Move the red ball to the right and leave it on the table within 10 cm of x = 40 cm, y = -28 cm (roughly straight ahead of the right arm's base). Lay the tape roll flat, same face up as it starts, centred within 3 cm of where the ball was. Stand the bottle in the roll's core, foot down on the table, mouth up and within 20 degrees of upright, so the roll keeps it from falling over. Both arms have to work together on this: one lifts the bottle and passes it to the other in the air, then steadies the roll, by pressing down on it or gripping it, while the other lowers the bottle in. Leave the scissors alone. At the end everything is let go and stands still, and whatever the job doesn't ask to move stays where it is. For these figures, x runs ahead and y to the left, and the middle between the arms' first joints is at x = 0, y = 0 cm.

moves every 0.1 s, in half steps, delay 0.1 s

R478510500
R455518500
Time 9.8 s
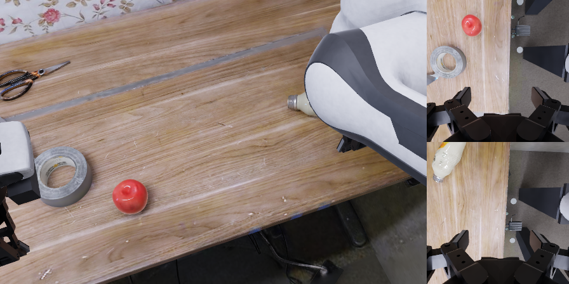C560 R545644343501600499537499407085e587561232 L429643302502600503534502406085e470562189

R417536498
R386554496
R367568495
R360576495
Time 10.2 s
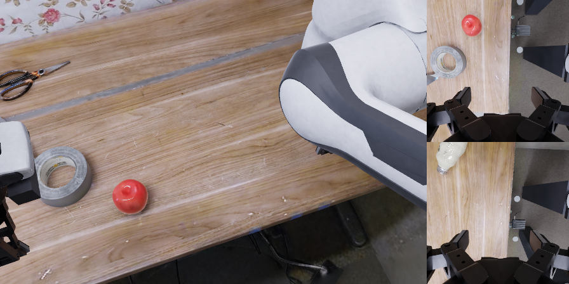C560 R535647342501600502537501407085e586560236 L429643302502600503534502406085e470562189

R360576496494504500500
R360572501493504502500
R357566504493504502500
R357564504493504502500
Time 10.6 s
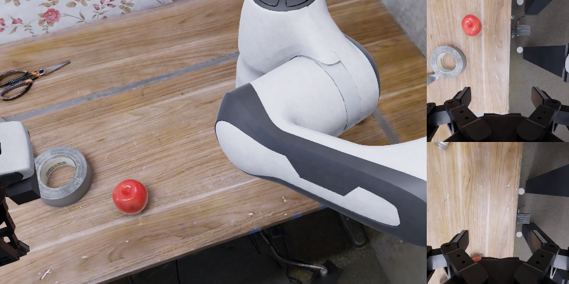C560 R515657341501600502537502407085e580555247 L429643302502600503534502406085e470562189

R355566503493504502500
R353568502493504502500
R354570501493504502500
R355570503494504500500
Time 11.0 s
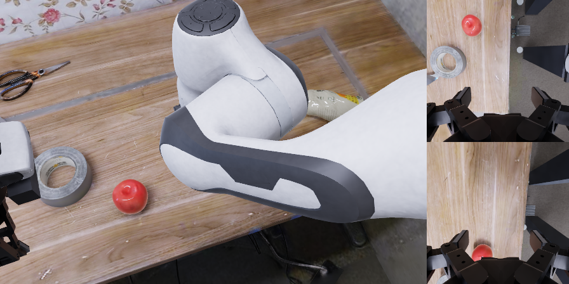C560 R495665340500600502536502407085e570553261 L429643302502600503534502406085e470562189

R358574506
R360576507
R362586506
R366592507
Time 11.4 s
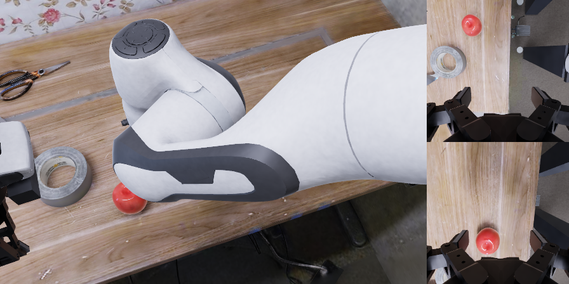C560 R475674340500600501535501406085e559555277 L429643302502600503534502406085e470562189

R379604506
R392610507
R422602506
R450588508
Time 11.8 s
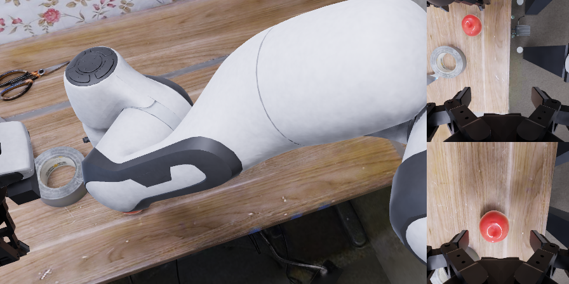C560 R459687339500600500535500406085e548562291 L429643302502600503534502406085e470562189

R472558511
R487532512
R491512512
R494504509
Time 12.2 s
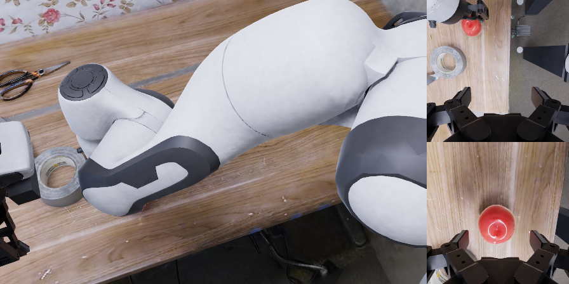C560 R455695339500600498535498406085e543567298 L429643302502600503534502406085e470562189

R495504507
R497506503
R497506501
R497506501
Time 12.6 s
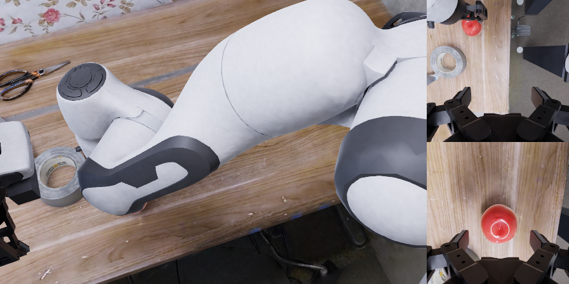C560 R454695340500600499535499406085e542567298 L429643302502600503534502406085e470562189

R497506501
R499504502
R499504502
hold
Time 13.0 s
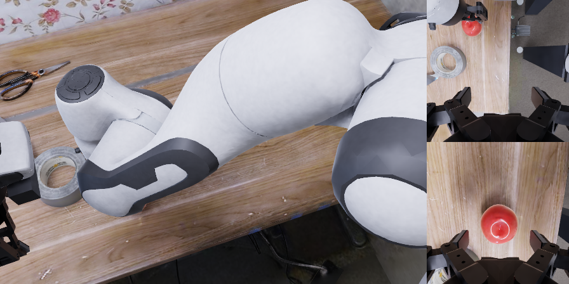C560 R454696340501600499535499406085e542567298 L429643302502600503534502406085e470562189

hold
hold
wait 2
R499524497
R499548497
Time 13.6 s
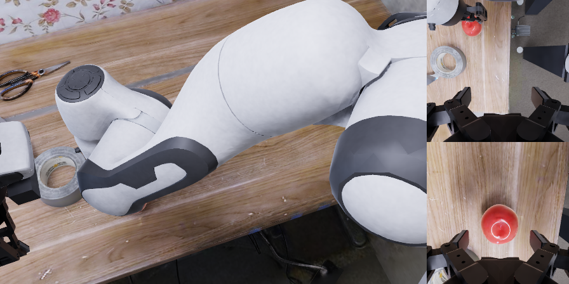C560 R454696340501600499535499406085e541568299 L429643302502600503534502406085e470562189

R497568497
R500576496
R500570496
R499556497
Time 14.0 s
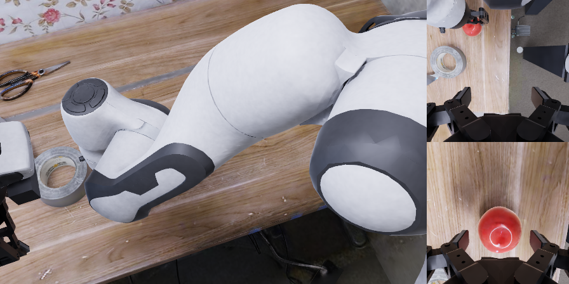C560 R454705340501600499535499406085e539571302 L429643302502600503534502406085e470562189

R497540501
R497526503
R495518502
R495516502
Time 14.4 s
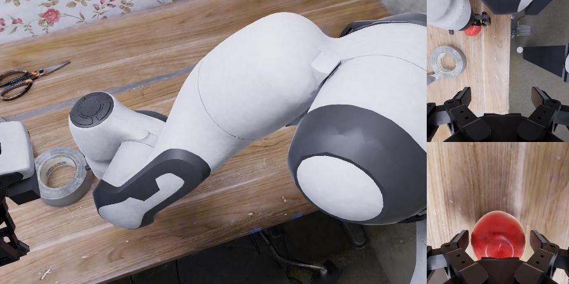C560 R454712339501600499535498406085e536574305 L429643302502600503534502406085e470562189

R497516503
R497518503
R497520501
R497514501
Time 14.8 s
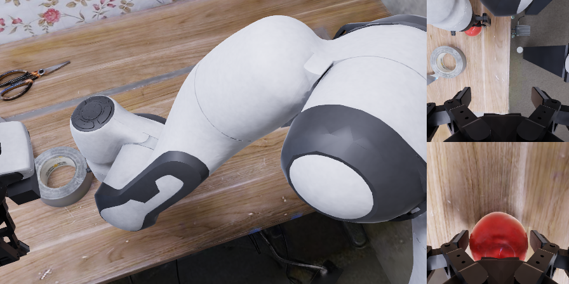C560 R454714340501600499535499406085e535575305 L429643302502600503534502406085e470562189

R497508501
R497502503
R497500503
hold
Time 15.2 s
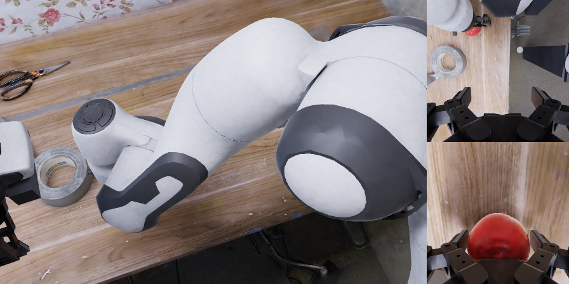C560 R454716340501600499535499406085e534576306 L429643302502600503534502406085e470562189

hold
hold
hold
R500500500502502501460
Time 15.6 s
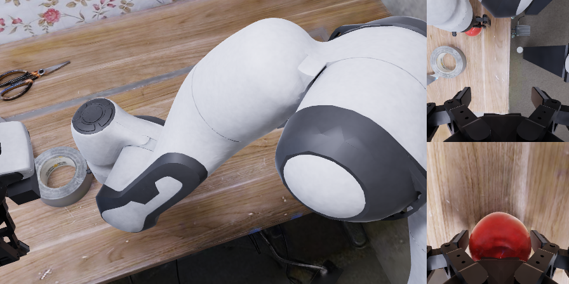C560 R453716340501600499535499406085e534576306 L429643302502600503534502406085e470562189

R500500500502502501460
R503500499500500500460
R503500499500500500460
R504502500500500500460
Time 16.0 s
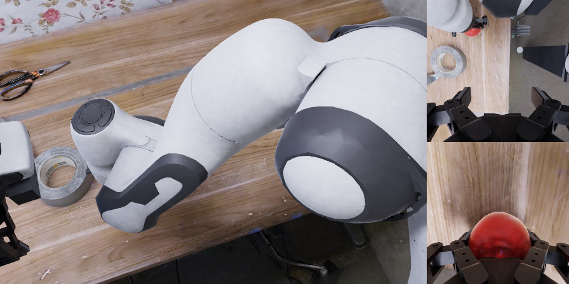C560 R453715340500600500534500406064e534576306 L429643302502600503534502406085e470562189

R504502500500500500460
R504502500500500500460
R504502500
R503502499
R503502499
R503500499
R506476500
R509452499
R528430505
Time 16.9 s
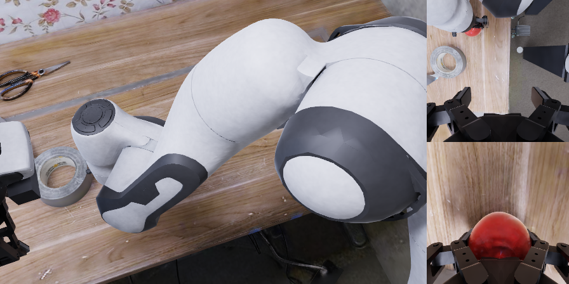C560 R453715340500600500534500406064e534576305 L429643302502600503534502406085e470562189

R548410508
R564404506
R584418505
R597438504
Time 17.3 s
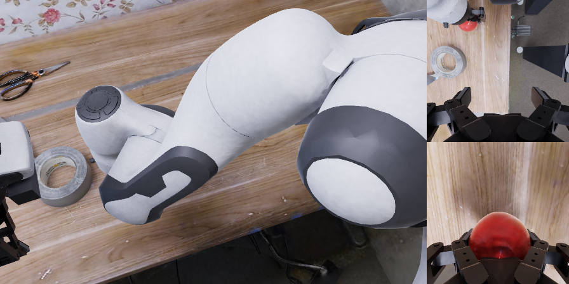C560 R457707343499600502533502406064e539571303 L429643302502600503534502406085e470562189

R607456501494498498490
R609470502494498498490 L499504504
R606476503 L497508507
R599478505 L496512511
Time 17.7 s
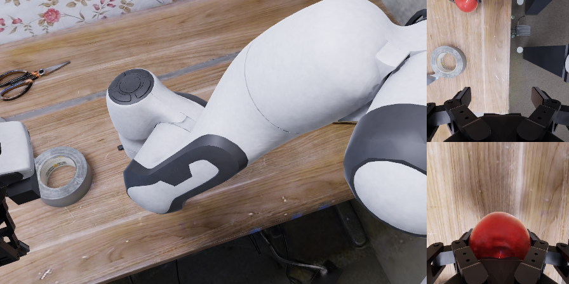C560 R472703347502600501534501406064e546565299 L429643302502600503534503406085e470561189

R598478506 L494526521498500499467
R598478506 L490540531498500499467
R598478508 L488552536496500499468
R599478511 L486566546494500498484
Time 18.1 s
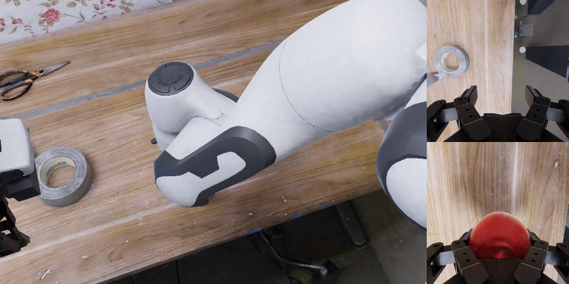C560 R484703349502600500534500406064e552562296 L428643304501600505534504406068e469561190

R599478511 L483574554494500500500
R599478511 L483578560494500500500
R598480513 L482580562494500500500
R598480513 L483578564494500500500
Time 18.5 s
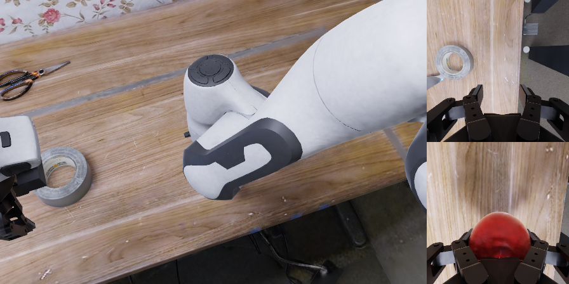C560 R501703352502600500534499406064e557559293 L426652311501600505534504406052e466557200

R598480513 L484576567494502500500
R596480512 L484574569494502500500
R596480512 L483576571494502500500
R594480511 L483576571494502500500
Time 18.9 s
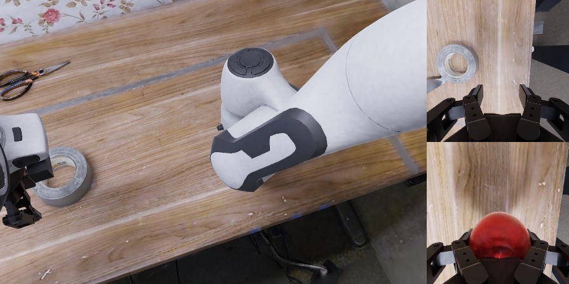C560 R516703356502600500534499406064e561558290 L423662319500600504534504406052e461554213

R596482514 L484578569494500500500
R596482514 L484580567494500500500
R594484513 L485582565494500500500
R589498514 L488584564
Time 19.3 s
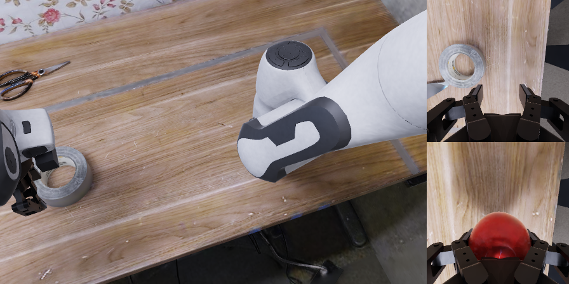C560 R530702359502600500534499406064e565556289 L420672327500600503534503406052e456553227

R585510512 L488588562
R580520510 L488586558
R554516506 L493564545
R533528504 L495560539
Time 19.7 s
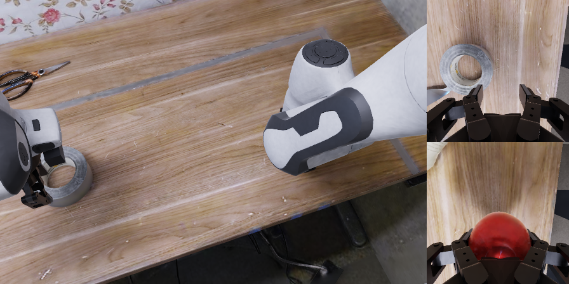C560 R544704362502600500534500406064e568556289 L418683334500600502534502406052e452555240

R516534504 L498554533
R509540504 L498552532
R509540504 L498550527
R511534504 L499546525
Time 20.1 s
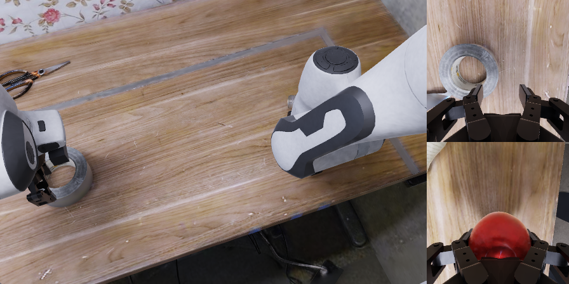C560 R547708362501600501533500406064e568557292 L417689337500600502534501406052e449557247

R510526506 L500542522
R508520507 L501538520
R507516509 L502536518
R505514510 L502534516497500501500
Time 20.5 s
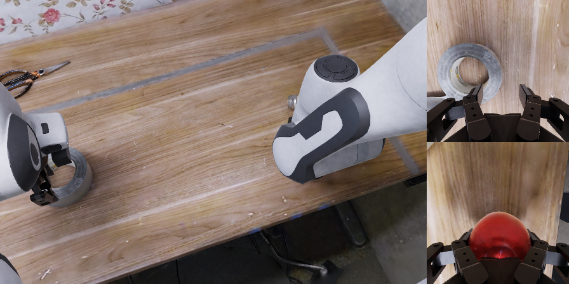C560 R548713361501600500533500406064e568559297 L416693339500600501534501406052e448558251

R505514510 L503534514
R505512510 L503532514
R502510512 L503526514
R502506512 L502520512
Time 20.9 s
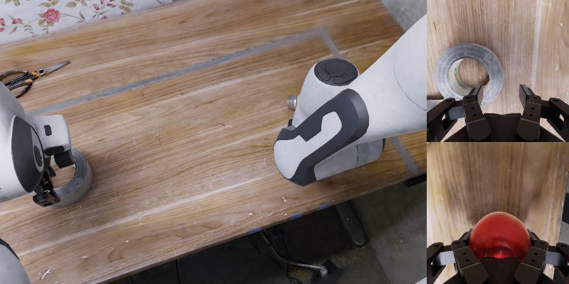C560 R548714361501600500533500406064e567560299 L416696339500600501533501406052e447559254

R502502512 L502516512
R501500513 L502514512
R501500513 L503514510
R502500512 L501514509
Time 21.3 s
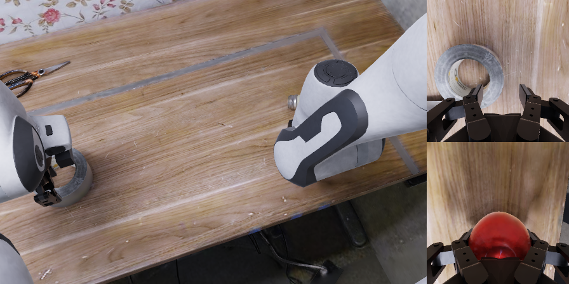C560 R548715361501600500533500406064e567560300 L416697340500600501534501406052e447560255

R502502507 L500512506
L499508504
hold
R496500499
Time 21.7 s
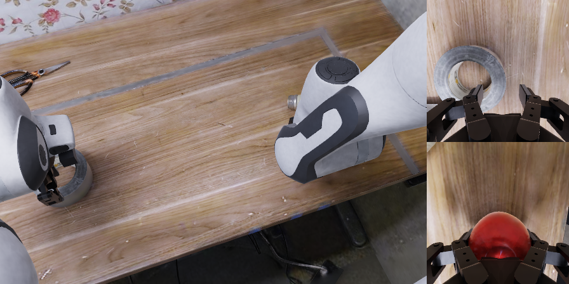C560 R549715363500600500534500406064e568561300 L417699341500600500534500406052e446561257

R497498497 L499496497
L499496497
L499496497
L499496497
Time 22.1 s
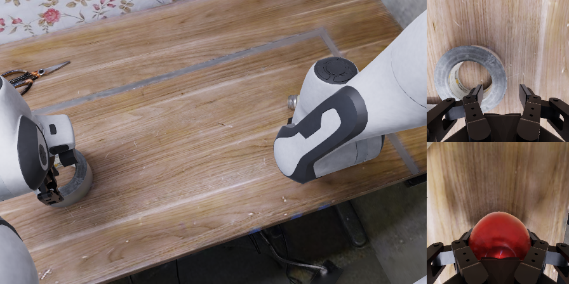C560 R548716363500600500535500406064e567561301 L417699341500600500534500406052e446561257

L499496497
L499496497
L499496497
L499496497
L499496497
R500496500500500500521 L499496497
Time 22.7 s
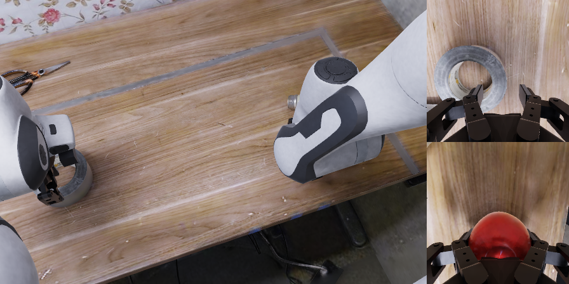C560 R548716362500600500534500406064e568561301 L417699341500600500534500406052e446561257

R500498500500500500521 L499496497
R500498500500500500521 L499496497
R500498500500500500513 L499496497
L500496496
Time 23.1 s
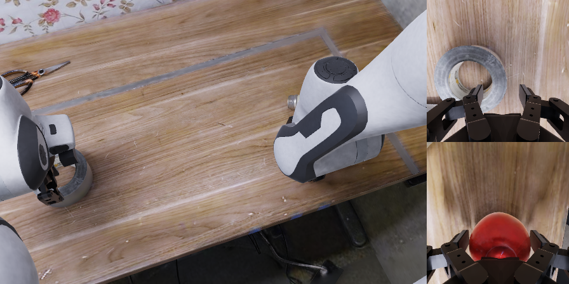C560 R548716362501600500534499406084e568561301 L416699341500600500534500406052e446561257

L500496496
L501498496
L501500496
L502500494
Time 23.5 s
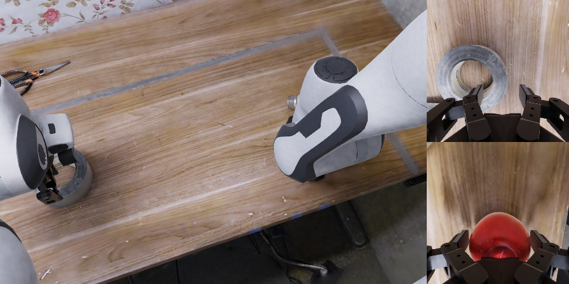C560 R548715363501600500534499406085e568561300 L416698341500600501534501406052e446561257

L502502494
L502502494
R501472498 L503516497
R499448497 L503530499
R500420500502504501500 L502540501
R500400500501508503500 L502550505
R499392497501510503500 L500558511
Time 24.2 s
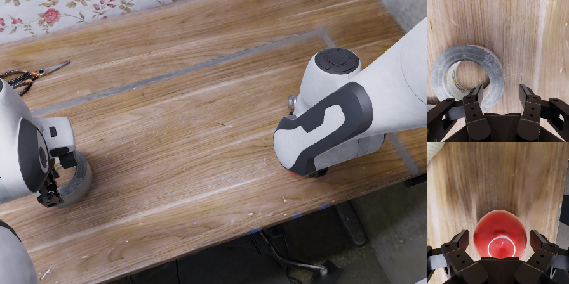C560 R549709363501600499534498406085e568558295 L417700340500600500534500406052e446561257

R500420496501506503500 L499552513
R507430509501514503500 L499552513
R516438524501522503500 L499552514
R523438535501530503500 L499554514
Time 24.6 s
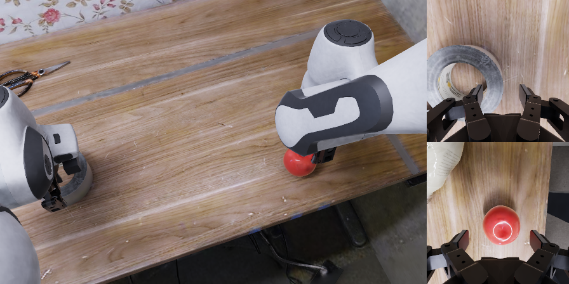C560 R549696364501600500531499405085e570554282 L417704339500600500534500406052e445562260

R531454557501536503500 L498554516
R536472572501538503500 L498554516
R541488581499538504500 L498552516
R531504564497528503500 L498544516
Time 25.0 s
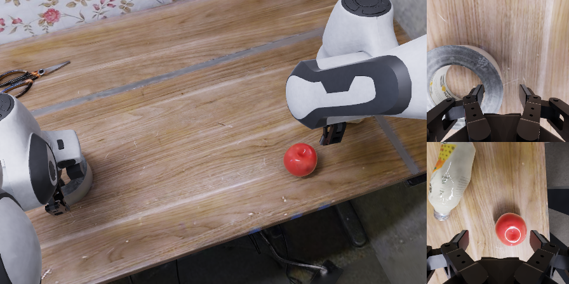C560 R555686371501600501515501401085e572554279 L417710339500600500534500406052e444564263

R531518570497528503500 L497534518
R529528578497530503500 L497526518
R534532589497534501500 L496522520
R527530573496528500500 L496520520
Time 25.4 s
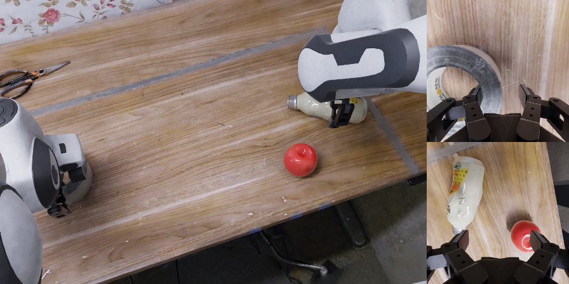C560 R561685380500600502502502400085e573555284 L417712339500600500534500406052e443565265

R528538571496528500500 L496520520
R526542566496526500500 L497520518
R525542563497524501500 L499516514
R522540558498522499500 L500510511
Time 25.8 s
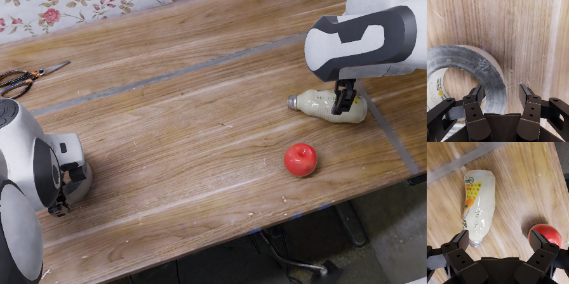C560 R565686388500600501491501400085e573557292 L417713340500600500534500406052e443566266

R519538550498520499500 L502504507
R511532539498516499500 L501496503
R508532533498512499500 L503494499
R506530528498512499500 L501494496
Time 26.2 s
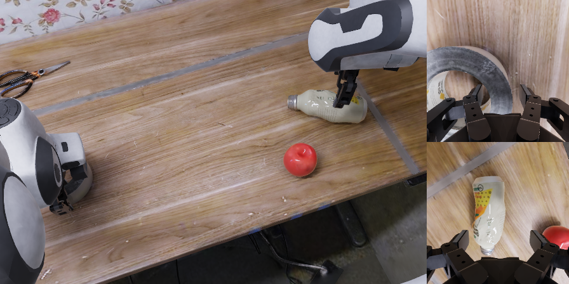C560 R568689395500600500483500401085e574559298 L416715342500600500533500406052e442568269

R507530526498512499500 L501494496
R509532527498512499500 L501494496
R509532527498512499500 L501494496
R509532527500512500500 L501494496
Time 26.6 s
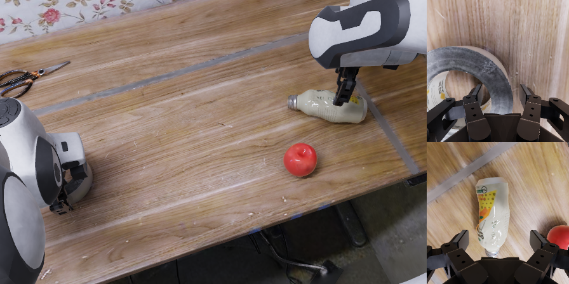C560 R569691397500600500479500402085e574561301 L416715342500600500534500406052e442568269

R506530524500510500500 L501494496
R503528519500508500500 L501494496
R500524517500506500500 L501494496
R499522514 L502494494
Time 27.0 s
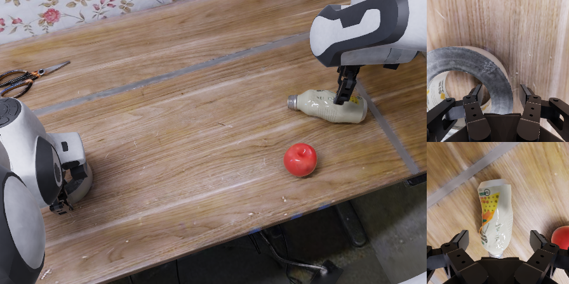C560 R571692399500600500477500403085e574562303 L416715342500600500534500406052e442568269

R499520514 L502494494
R499520513 L502496494
R498516510 L503498493
R497510507 L503500493
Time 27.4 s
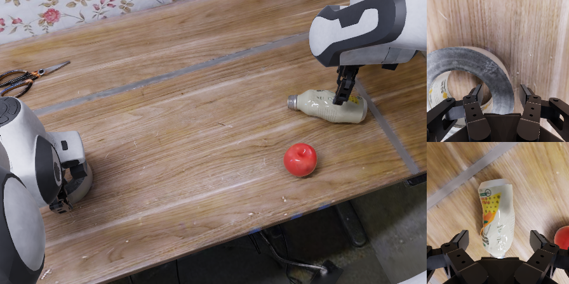C560 R571694400500600499475499403085e574562305 L416715342500600501534501406052e442568268

R496502505 L503500493
R495496502 L502500494
R496494499
R497494497
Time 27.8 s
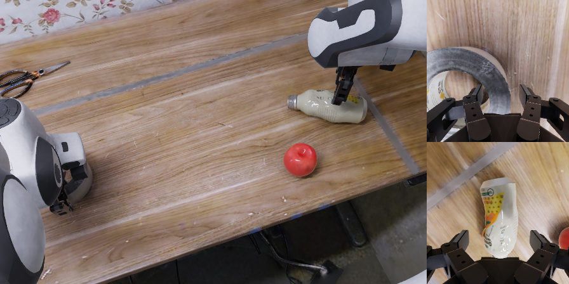C560 R571696401500600499475500403085e574563307 L417715341500600500534500406052e442567268

R500496496
R500496496
R501496496
R500496496
R500496496
R500496496
R500496496 L497500501498500499460
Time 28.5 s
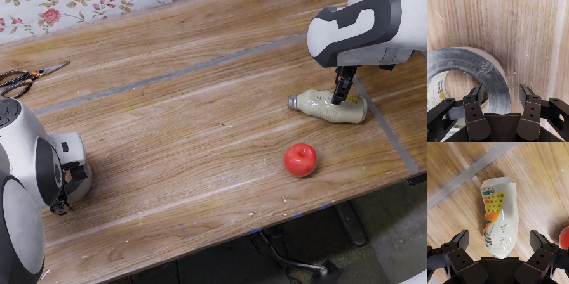C560 R570695401500600500475500403085e574563306 L417714341500600500534500406052e442567268

R500498496 L497500501498500499460
R500498494 L497500501500500500460
R500500494 L497500503500500500465
R500500494 L497502503500500500473
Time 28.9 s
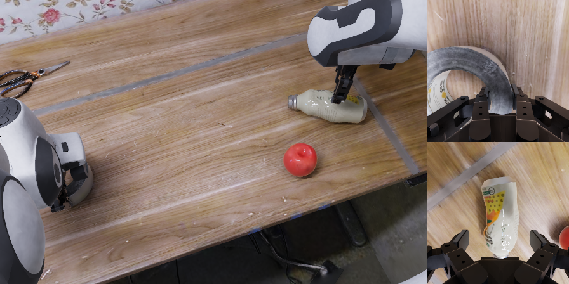C560 R570695401500600500474500403085e574563306 L417714341500600500534500406027e442567268

R500500496 L499502504500500500473
L499502504500500500473
L499502504
L499502504
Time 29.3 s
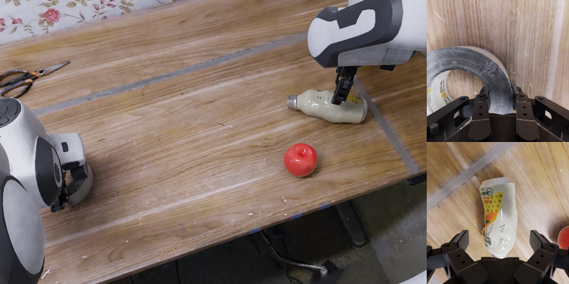C560 R570695400500600500475500403085e574563306 L417714341500600500534500406027e443567267

L497502503
L499502504
R498512499 L501480503
R499524497 L504458501
R499536497 L529444492
R497544501 L553430486
R498544506 L562432484
R497550507 L580446471
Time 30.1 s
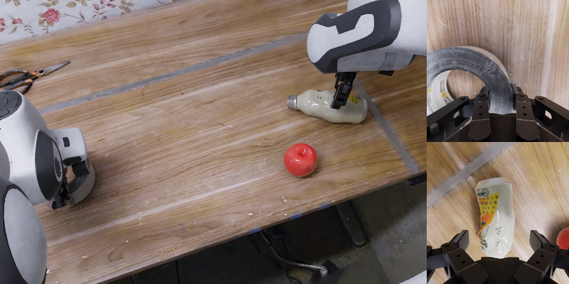C560 R570697399500600500475500403085e573563306 L420710341501600498534498406027e444565265

R498552510 L588464462
R498552510 L588476457
R499554513 L590482456
R499554513 L591484460
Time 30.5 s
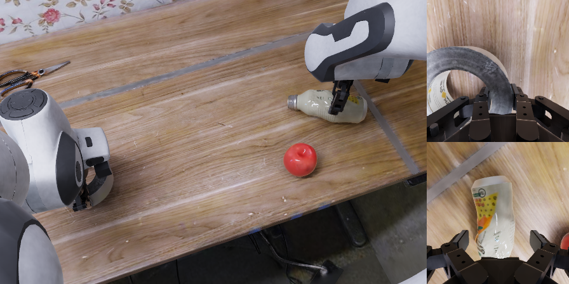C560 R570703398500600499475500403085e573565309 L432706337501600497534497406027e449561259

R499552513 L585482465507500503490
R499550513 L586486467507500503490
R499548513 L582490468508502501490
R499544514 L574492471508502501490
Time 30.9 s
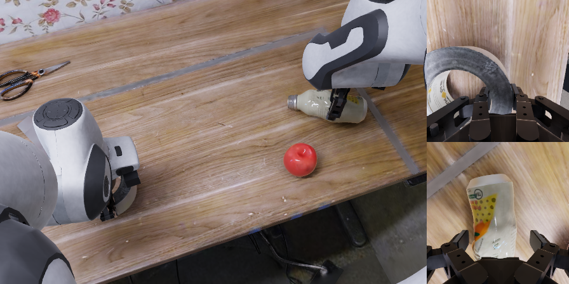C560 R570708398500600499475499403085e573567313 L446707332501600496534496406027e453560256

R499536514 L554492478510502502490
R499534514 L539502483510500502490
R498532516 L526508489510500502490
R498532516 L519512490507500503490
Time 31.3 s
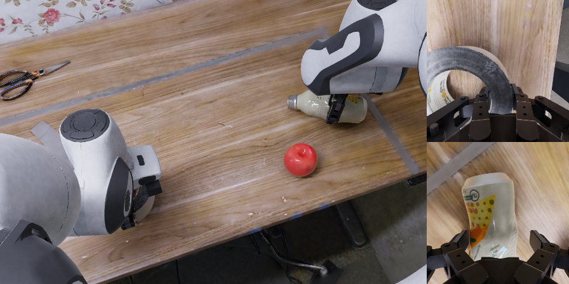C560 R570712398500600499475499403085e573569315 L455708329501600497534496406027e455559255

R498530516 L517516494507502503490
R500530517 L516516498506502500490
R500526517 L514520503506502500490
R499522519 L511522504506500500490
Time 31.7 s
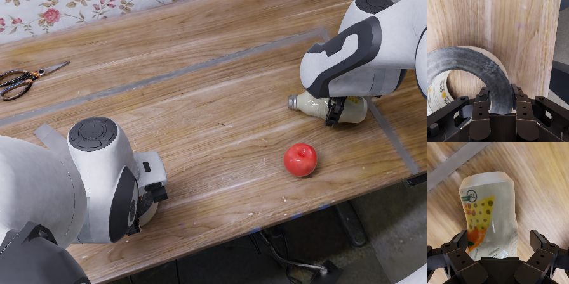C560 R570714397500600499475499403085e573569316 L456710327500600497534497406027e456559256

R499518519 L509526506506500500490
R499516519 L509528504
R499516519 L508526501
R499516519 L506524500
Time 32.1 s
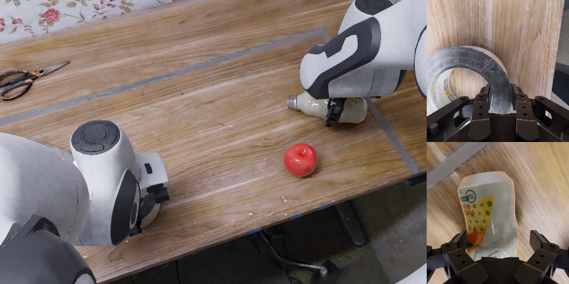C560 R570714397500600499475499403085e573570316 L457712328500600499535499406027e456560257

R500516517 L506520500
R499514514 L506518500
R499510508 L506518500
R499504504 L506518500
